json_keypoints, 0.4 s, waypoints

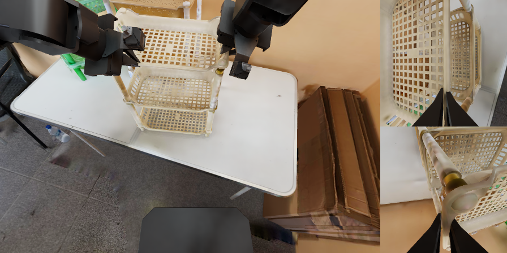R 569 -55 336, 41 24 -88, 8 95 29, 10. L 532 152 330, 44 -45 -78, -84 11 -53, 3. Base. Camera 219 26 586, 50 0 -87, 0 -100 0
{"right": {"points": [519.4, -84.1, 441.8, 567.3, -69.9, 331.6, 569.7, -41.0, 340.5]}, "left": {"points": [479.7, 205.5, 423.6, 522.3, 152.8, 323.9, 541.7, 150.3, 336.2]}, "base": [0.0, 0.0, 0.000]}

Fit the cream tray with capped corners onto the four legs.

{"right": {"points": [519.7, -84.7, 439.7, 567.7, -65.0, 331.1, 569.3, -46.0, 337.1]}, "left": {"points": [479.9, 205.6, 419.7, 523.6, 152.6, 320.8, 540.4, 150.5, 331.4]}}
